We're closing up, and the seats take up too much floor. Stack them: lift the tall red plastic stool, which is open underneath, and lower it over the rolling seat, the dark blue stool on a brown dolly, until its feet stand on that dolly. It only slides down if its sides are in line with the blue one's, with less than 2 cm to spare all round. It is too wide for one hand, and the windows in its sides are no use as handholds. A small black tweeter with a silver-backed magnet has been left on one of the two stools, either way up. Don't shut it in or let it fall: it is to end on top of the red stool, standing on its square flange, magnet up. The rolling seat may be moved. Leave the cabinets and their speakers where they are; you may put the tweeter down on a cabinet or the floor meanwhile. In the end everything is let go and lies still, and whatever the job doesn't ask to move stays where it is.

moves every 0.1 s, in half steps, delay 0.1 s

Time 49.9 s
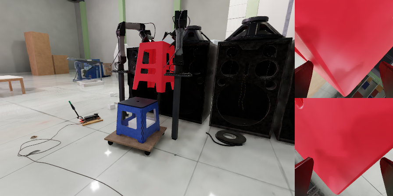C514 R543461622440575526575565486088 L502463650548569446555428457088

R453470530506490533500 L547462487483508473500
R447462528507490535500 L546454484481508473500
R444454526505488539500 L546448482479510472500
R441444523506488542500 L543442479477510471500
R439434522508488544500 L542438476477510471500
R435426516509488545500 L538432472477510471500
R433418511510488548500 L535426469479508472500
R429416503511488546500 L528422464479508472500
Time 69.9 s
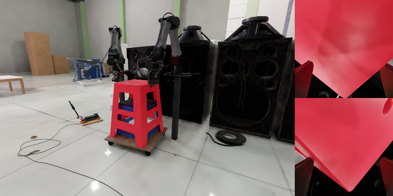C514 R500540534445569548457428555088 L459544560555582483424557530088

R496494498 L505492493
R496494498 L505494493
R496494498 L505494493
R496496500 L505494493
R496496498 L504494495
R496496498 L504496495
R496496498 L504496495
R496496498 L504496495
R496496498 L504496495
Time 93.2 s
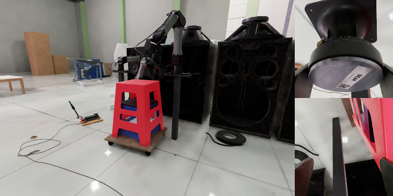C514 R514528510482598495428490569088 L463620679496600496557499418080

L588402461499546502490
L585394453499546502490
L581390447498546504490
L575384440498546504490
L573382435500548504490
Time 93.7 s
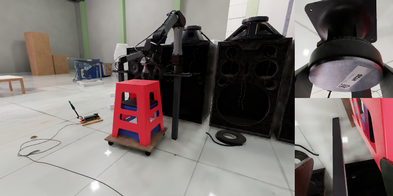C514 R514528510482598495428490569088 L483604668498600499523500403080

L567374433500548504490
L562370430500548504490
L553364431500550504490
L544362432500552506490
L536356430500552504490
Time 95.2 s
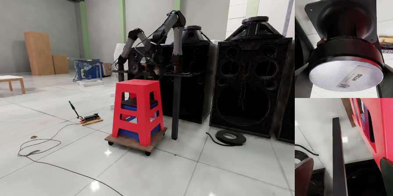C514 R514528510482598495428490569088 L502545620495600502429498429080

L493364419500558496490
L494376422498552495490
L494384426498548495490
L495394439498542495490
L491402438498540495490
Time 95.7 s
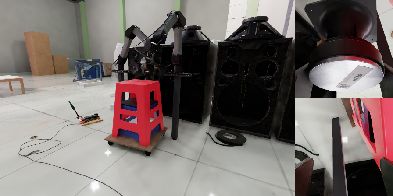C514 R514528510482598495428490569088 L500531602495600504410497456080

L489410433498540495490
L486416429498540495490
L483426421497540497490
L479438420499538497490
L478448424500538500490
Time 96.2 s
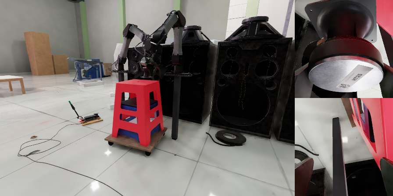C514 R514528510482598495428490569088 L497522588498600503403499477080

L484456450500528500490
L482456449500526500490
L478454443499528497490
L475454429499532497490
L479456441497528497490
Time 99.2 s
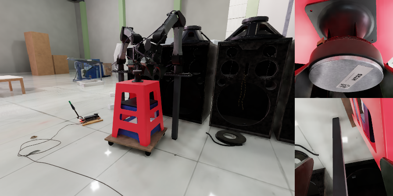C514 R514528510482598495428490569088 L481526552499600503403498525080

L501486503
L501490503
L501494503
L501498503
L501502503
L501506503
L501510503
L501514503
L501516503
L501516503
L501516503
L501516503
L501516503
L501516503
L502514501
L502514501
L500512500
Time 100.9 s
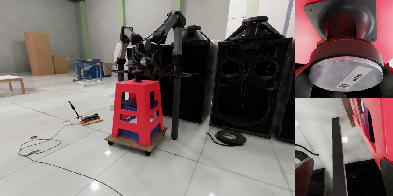C514 R514528510482598495428490569088 L481527552499600503403498525080

L500500500
hold
hold
hold
L500500500500500500514
L500500500500500500508
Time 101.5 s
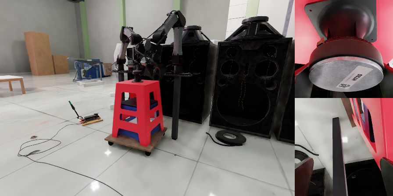C514 R514528510482598495428490569088 L481527552499600503403499525080

L500500500500500500507
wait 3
L499488502
L499474502
L498450504
L498424506
L489402515
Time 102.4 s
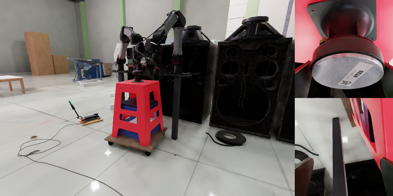C514 R514528510482598495428490569088 L481525551500600502403499525087

L480388528
L475392535
L472400536
L478430528
L481456520
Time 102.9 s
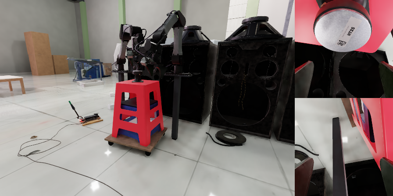C514 R514528510482598495428490569088 L480511553500600501403500525087

L484472513
L486476507
L487476505
L490478504
L494482504
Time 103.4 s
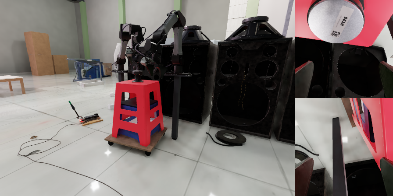C514 R514528510482598495428490569088 L478508555499600503403498526087

L499486502
L500492500
hold
hold
hold
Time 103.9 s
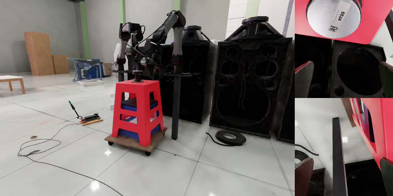C514 R514528510482598495428490569088 L478505556499600503403499525087

hold
hold
hold
hold
hold
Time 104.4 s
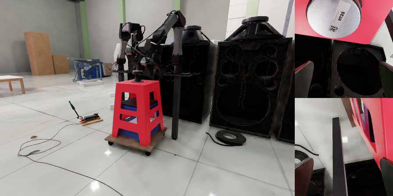C514 R514528510482598495428490569088 L478505556499600503403499525087

hold
hold
hold
hold
hold
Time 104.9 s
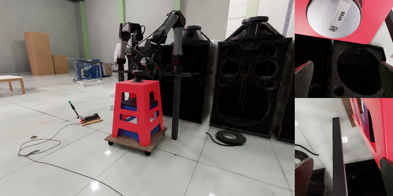C514 R514528510482598495428490569088 L478505556499600503403499525087

done
